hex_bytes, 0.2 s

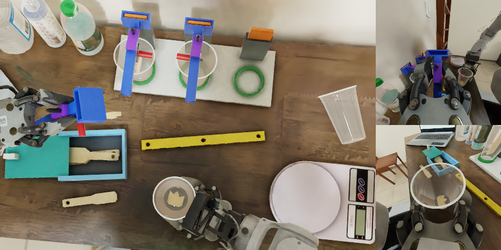R -29 936 10, -86 29 42, 46 10 88, 72. L -188 737 146, 97 -17 18, 18 -1 -98, 19. Camera 1007, 0 99 16, 100 0 0

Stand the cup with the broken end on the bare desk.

7CB80A8158008008006D2800800800800800800FFF
